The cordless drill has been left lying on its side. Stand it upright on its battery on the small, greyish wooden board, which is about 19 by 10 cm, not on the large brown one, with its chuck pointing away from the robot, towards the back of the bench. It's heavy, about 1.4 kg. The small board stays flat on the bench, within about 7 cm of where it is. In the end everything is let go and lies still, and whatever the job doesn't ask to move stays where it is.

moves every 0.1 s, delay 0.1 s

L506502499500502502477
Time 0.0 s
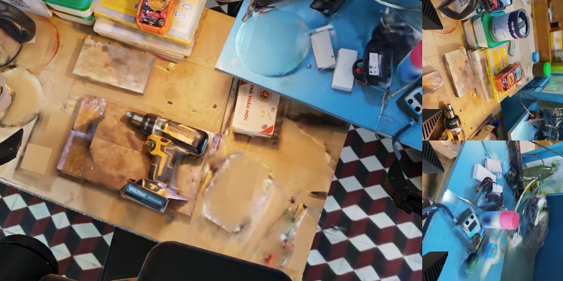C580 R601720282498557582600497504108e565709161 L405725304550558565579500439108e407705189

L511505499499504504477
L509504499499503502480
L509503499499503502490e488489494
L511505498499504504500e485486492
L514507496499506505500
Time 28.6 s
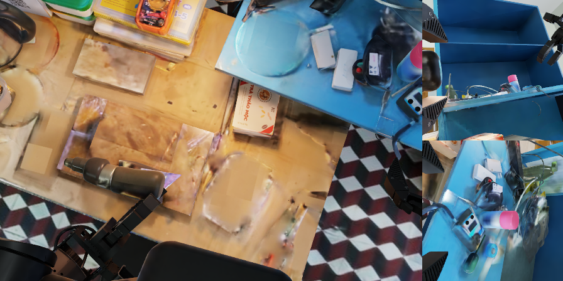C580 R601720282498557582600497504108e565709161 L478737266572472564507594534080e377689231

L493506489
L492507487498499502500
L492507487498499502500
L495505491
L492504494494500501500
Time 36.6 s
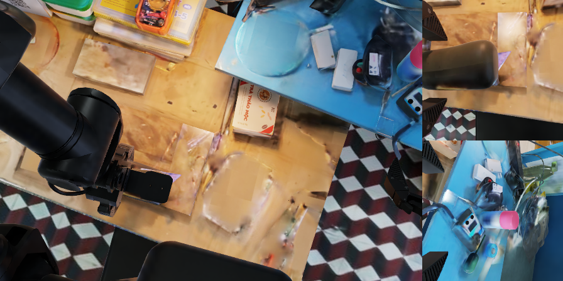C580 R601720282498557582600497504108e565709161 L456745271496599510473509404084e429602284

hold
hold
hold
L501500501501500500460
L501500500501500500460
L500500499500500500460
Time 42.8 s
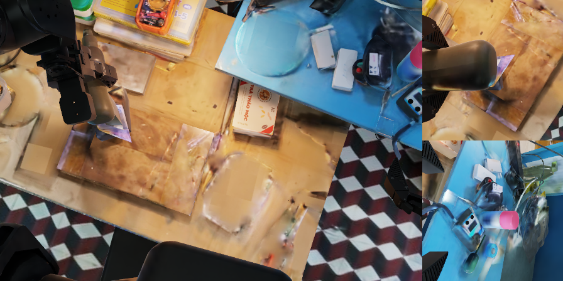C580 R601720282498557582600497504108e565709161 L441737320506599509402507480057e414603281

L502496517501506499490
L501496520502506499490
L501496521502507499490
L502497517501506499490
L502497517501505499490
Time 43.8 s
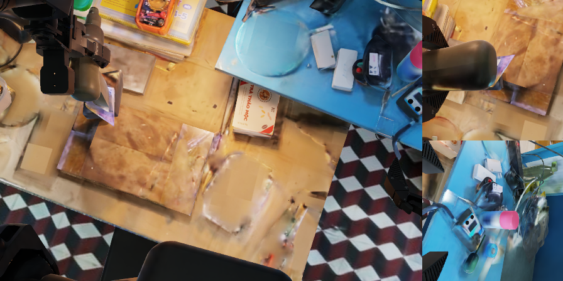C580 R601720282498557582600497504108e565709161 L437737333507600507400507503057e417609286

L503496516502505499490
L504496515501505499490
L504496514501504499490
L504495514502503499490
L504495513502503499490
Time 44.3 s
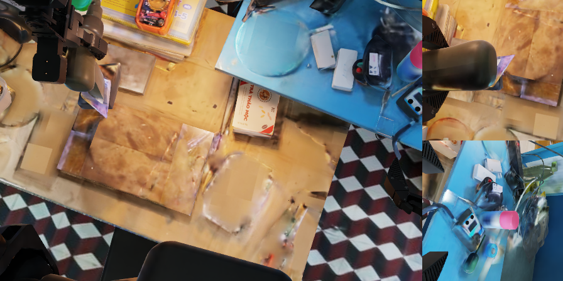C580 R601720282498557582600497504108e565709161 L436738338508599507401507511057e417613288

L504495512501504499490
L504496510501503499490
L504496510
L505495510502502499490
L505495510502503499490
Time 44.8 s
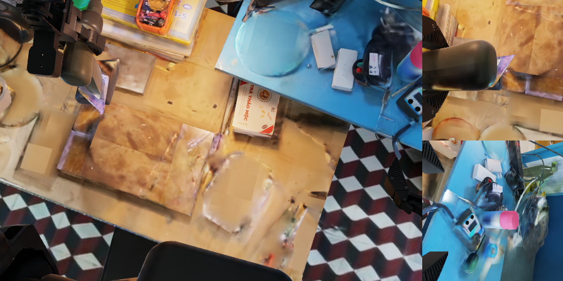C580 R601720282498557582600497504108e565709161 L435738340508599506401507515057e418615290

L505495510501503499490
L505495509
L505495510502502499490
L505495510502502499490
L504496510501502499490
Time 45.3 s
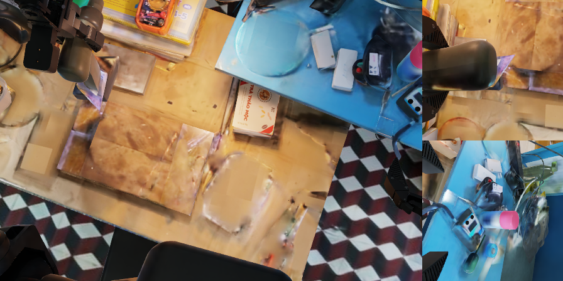C580 R601720282498557582600497504108e565709161 L434738342508599506402507520057e420616291

L504496510
L504495510502502499490
L505495509502503499490
L505495509
L505495508
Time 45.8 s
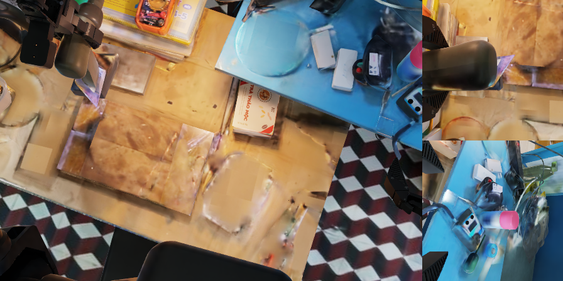C580 R601720282498557582600497504108e565709161 L434738344508599506403507523057e420617291

L505495507
L506495506
L506495506
L506495506
L505495505
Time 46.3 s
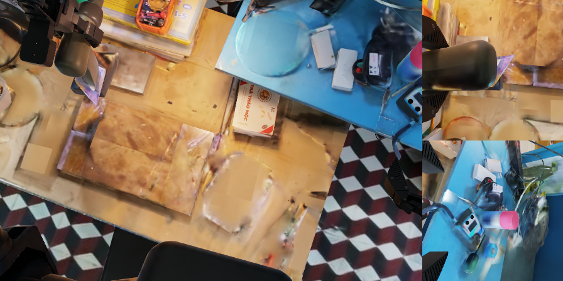C580 R601720282498557582600497504108e565709161 L434738345508599506403507523057e421618292

L506495505
L506495505
L505495505
L505495505
L506495505
L506495505
L505495505
L505495505
L508496509501501498490
L510498513501500497490
L511499516501499497490
L510499516501499497490
L510499514501500497490
L510498513501500497490
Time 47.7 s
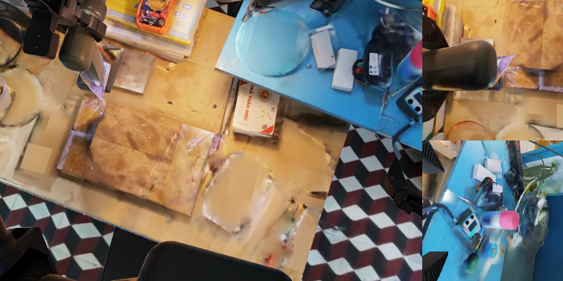C580 R601720282498557582600497504108e565709161 L436740349511599505403510523057e424622294

L509499512501500497490
L509500512
L507499510
L507499507
L506500506
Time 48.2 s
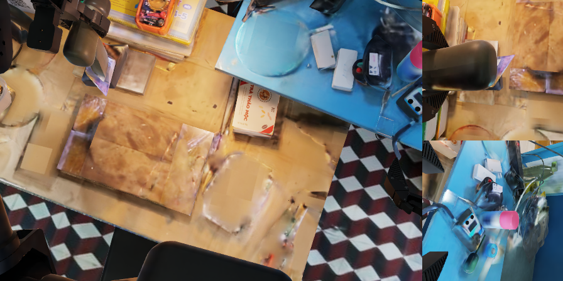C580 R601720282498557582600497504108e565709161 L437742352513599505403512522057e426626296

L506500505
L505499505502500498490
L505498504503500498490
L504499502503500498490
L504500501
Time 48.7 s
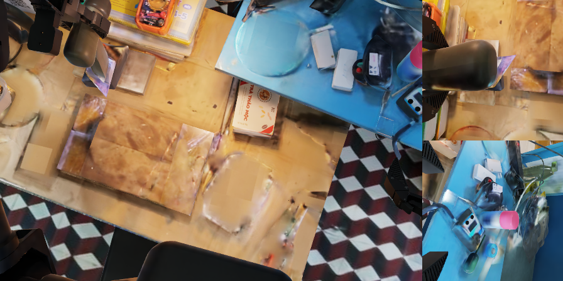C580 R601720282498557582600497504108e565709161 L437743352514599506403513523057e424626295

L503500500502500498490
L502500499503500498490
L502500498503500499490
L502500497
L502500498502500499490
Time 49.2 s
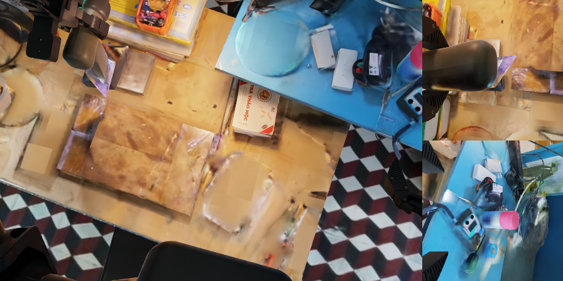C580 R601720282498557582600497504108e565709161 L437743351515598510404513523057e420623293

L501501498
L500501497502500499490
L500501497e488497496
L500501498501500499490
hold
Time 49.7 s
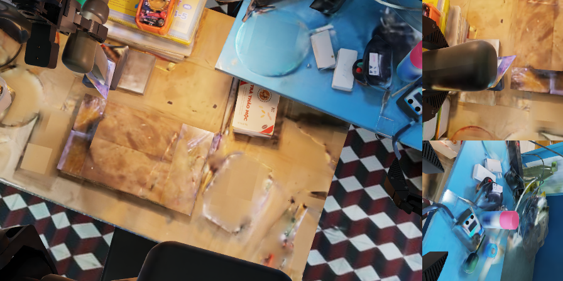C580 R601720282498557582600497504108e565709161 L436744350516598513404513523057e416621292

L502499501
L503499501
L503499501
L503499502
L503499502
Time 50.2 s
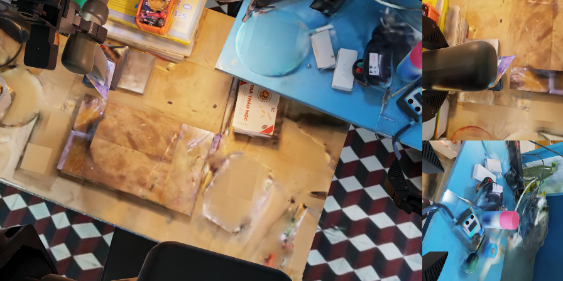C580 R601720282498557582600497504108e565709161 L436744349516598513404513523057e415621292

L503499502
L503499502
L503499502
L503499502
L503499502
L502499502
L502499501
L502499501
L502499501
L502499501501500499532
L502499501501500499532
L502499500500500500529
L500500498499500500514
L498501498
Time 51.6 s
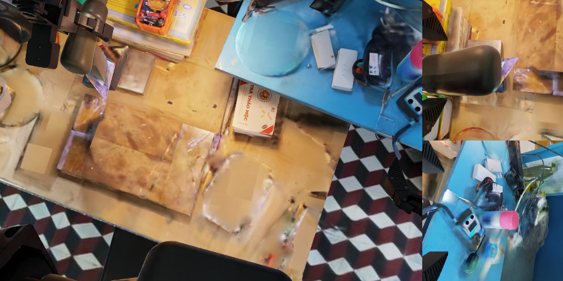C580 R601720282498557582600497504108e565709161 L437743350517597514404514523086e415621291

L498502497
L498502496
L498501497
L498501497
L498501497
L497497496
L496493496
L495489496
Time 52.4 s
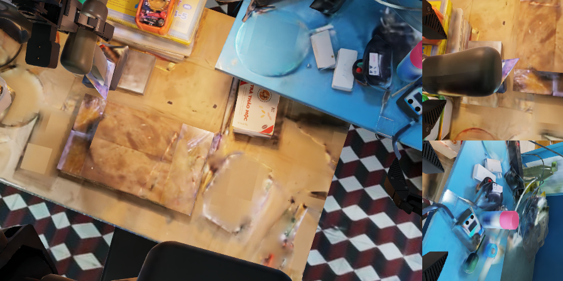C580 R601720282498557582600497504108e565709161 L437742350518597514404514524088e415621291

L494487495
L494487495
L494487495
L494491495
L494491494
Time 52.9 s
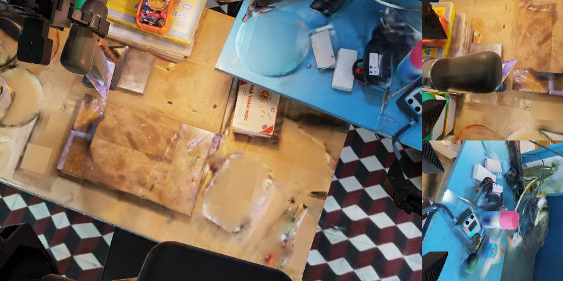C580 R601720282498557582600497504108e565709161 L436735350518597514404514524088e413616289

L493490491
L492488491
L492488490
L493488490
L493489491
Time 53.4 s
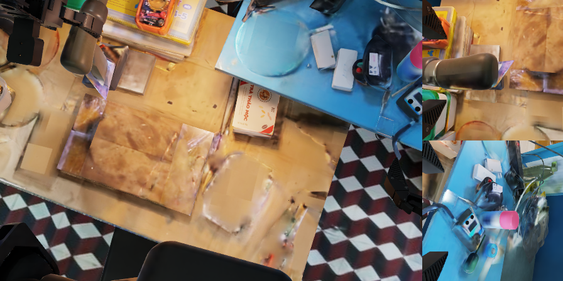C580 R601720282498557582600497504108e565709161 L434729347518597514404514524088e410612285

L494493493
L494493492
L493491489
L494492490e489496492
L496497494e492500496
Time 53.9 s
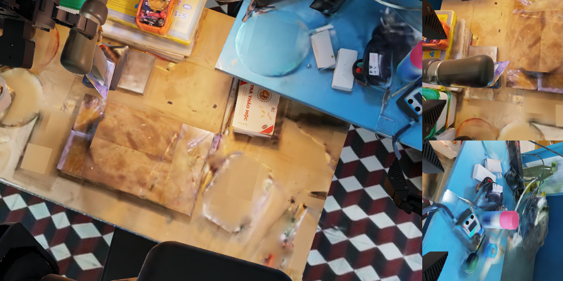C580 R601720282498557582600497504108e565709161 L432724344517597514404514523088e408609282

L499500496
L499501497
L498501497
L498501497
L498501497
L498501498
L498501499
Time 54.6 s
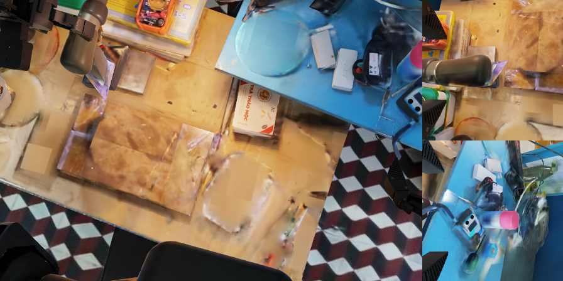C580 R601720282498557582600497504108e565709161 L432724343517598514404514523088e406609281

hold
hold
hold
hold
hold
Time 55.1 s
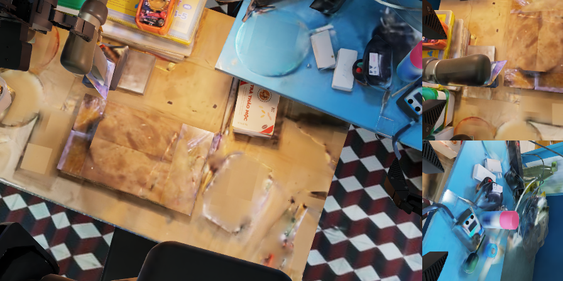C580 R601720282498557582600497504108e565709161 L432724342517598513404514523088e406609281

hold
hold
hold
hold
hold
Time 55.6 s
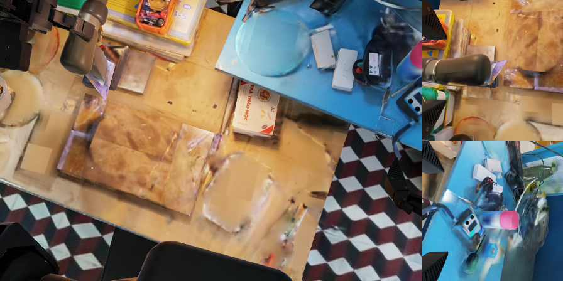C580 R601720282498557582600497504108e565709161 L432724342517598513404514523088e406609281

hold
hold
hold
hold
hold
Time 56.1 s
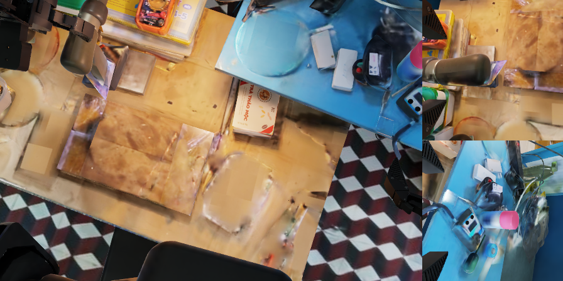C580 R601720282498557582600497504108e565709161 L432724342517598513404514523088e406609281

done
